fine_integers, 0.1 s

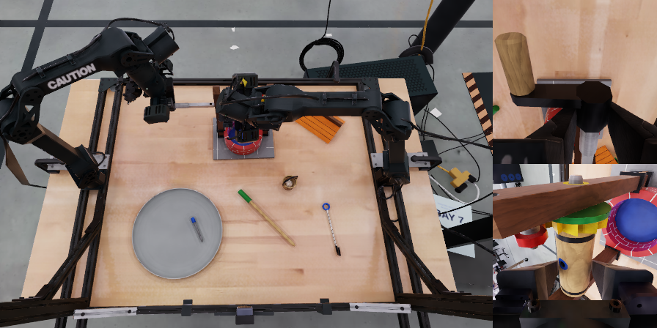R 164 8 191, 63 31 -71, -74 -3 -67, 44. L 162 193 192, 1 -26 -97, 100 1 0, 22. Camera -304 6 933, 36 -2 -93, -2 -100 2
16359,798,19055,-18215,15631,-3922,4400,16216,19331,19202,20644,20943,-2705,2197

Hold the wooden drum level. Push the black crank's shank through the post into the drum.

16359,799,19046,-18200,15627,-3909,0,16232,18831,19196,20627,20951,-2701,0
